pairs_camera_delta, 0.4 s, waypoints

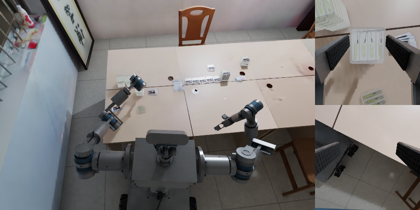R 448 144 1295, -5 28 96, 84 -51 19, 93. L -157 -164 1560, 0 5 100, 100 3 -1, 65. Camera 1388, 2 -49 -87

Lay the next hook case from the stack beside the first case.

R: position x=-2 y=-3 z=-1 rotation rx=+0.1 ry=-0.1 rz=+0.0 | L: position x=+43 y=+57 z=-29 rotation rx=-0.7 ry=+12.4 rz=+22.8 grip=-6
